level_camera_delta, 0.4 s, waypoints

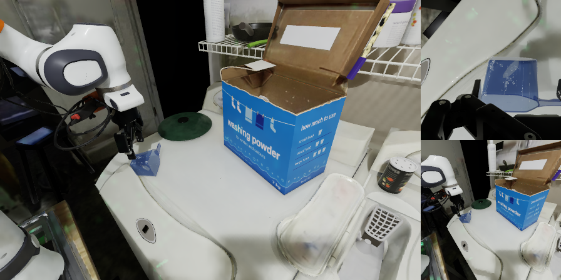R -259 375 508, -1 100 0, 1 0 100, 87. Camera 454, -4 57 82, 100 7 0

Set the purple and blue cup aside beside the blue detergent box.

R495563498500502499501
